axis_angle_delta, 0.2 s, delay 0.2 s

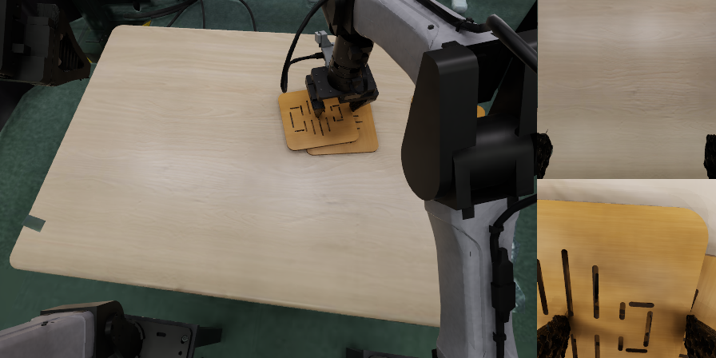R 459 -63 21, 3 4 -100, 31 -95 -3, 72. L 270 272 306, 45 -1 -89, -1 -100 0, 94. Camera 55 -12 547, 41 10 -91, 13 -99 -5

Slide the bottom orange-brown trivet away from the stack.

right position: -1.7 4.4 -1.0; rotation: -0.09 0.15 0.98 6.7
left position: 0.0 0.0 0.0
